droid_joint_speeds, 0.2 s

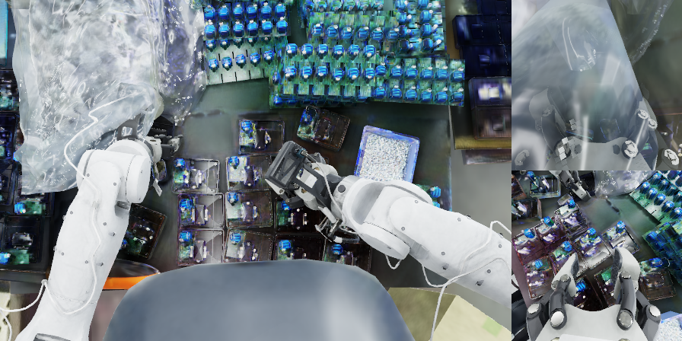R joints -60 -29 34 -125 -41 3 29, 353 -67 130, 47 67 -57, 82 -57 0, 49. L joints 74 -76 -69 -96 74 10 -67, 460 174 16, 49 -11 -86, -21 -98 0, 93. Camera 189 -17 1010, 18 -1 -98, -7 -100 0

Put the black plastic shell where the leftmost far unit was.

[0.00, 0.00, 0.00, 0.00, 0.00, 0.00, 0.00, 0.58, 0.00, 0.00, 0.00, 0.00, 0.00, 0.00, 0.00, 0.26]
